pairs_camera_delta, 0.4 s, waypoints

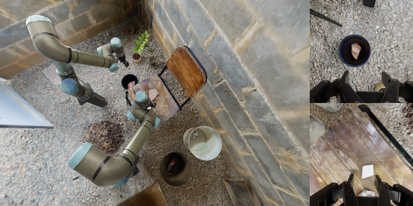R -46 24 1144, 14 21 97, -98 -14 17, 48. L -304 -386 1300, -2 26 97, -73 -67 16, 73. Camera 1620, -1 -19 -98

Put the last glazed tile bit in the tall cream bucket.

R: position x=-6 y=+15 z=+43 rotation rx=+0.9 ry=-7.6 rz=+1.5 grip=+1 | L: position x=+0 y=+0 z=+0 rotation rx=+0.1 ry=+0.0 rz=+0.1 grip=+1
